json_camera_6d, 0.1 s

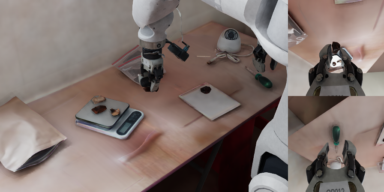R 408 -93 1336, 2 85 52, -96 17 -24, 45. L 24 -27 1220, 0 82 57, 48 50 -73, 22. Camera 732, 0 -83 -56
{"right": {"position": [0.408, -0.093, 1.336], "rotation": [0.295, 0.494, -0.818, -0.955, 0.169, -0.243], "gripper": 0.045}, "left": {"position": [0.024, -0.027, 1.220], "rotation": [0.879, -0.272, 0.392, 0.477, 0.497, -0.725], "gripper": 0.022}}

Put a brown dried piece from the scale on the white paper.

{"right": {"position": [0.408, -0.093, 1.336], "rotation": [0.296, 0.493, -0.818, -0.955, 0.170, -0.243], "gripper": 0.046}, "left": {"position": [0.055, -0.032, 1.229], "rotation": [0.804, -0.338, 0.489, 0.594, 0.455, -0.663], "gripper": 0.017}}
